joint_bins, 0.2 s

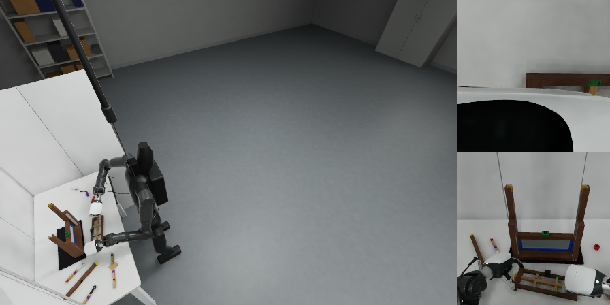R joints -39 -48 70 -16 -58 -6 13, 383 -100 13, 1 0 -100, 20 98 0, 19, tips -58 133 172, -53 175 166, -41 122 106, -58 127 97, -85 124 93. L joints -13 10 -4 -9 56 6 -53, 442 118 14, -9 -49 -87, 98 -20 2, 83, tips -4 100 190, -5 205 180, 5 124 115, 24 130 113, 45 130 116. Camera -29 1224 1692, -37 -59 -72, -84 53 0

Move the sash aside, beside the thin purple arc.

128 128 128 128 128 128 128 0 128 128 128 128 128 128 128 128 128 128 128 128 128 128 128 128 128 128 128 128 128 129 255 128 127 128 128 129 128 128 128 128 128 128 128 128 128 128
